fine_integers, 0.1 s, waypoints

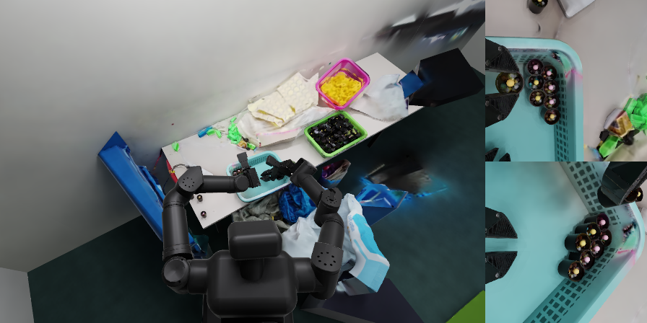R 601 -91 41, 15 59 -79, 97 -24 0, 17. L 558 32 122, 47 18 -86, 37 -93 1, 26. Camera -103 25 1388, 51 0 -86, 1 -100 0
60123,-9072,4129,-20855,-16327,-7176,1659,55765,3199,12180,-28924,-5576,-7832,2604

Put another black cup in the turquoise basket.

60101,-9018,4139,-20830,-16331,-7194,1646,56271,1773,10293,-28863,-5701,-7719,1558
